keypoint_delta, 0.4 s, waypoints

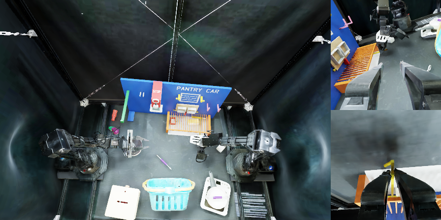R 283 1218 398, 6 93 35, -99 0 15, 4. L -55 1061 313, 100 5 0, -1 27 -96, 25. Camera 1244, 4 89 45, 100 -5 0

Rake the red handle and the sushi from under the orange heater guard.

R500500466496500499504500497 L500500500500500495500498504
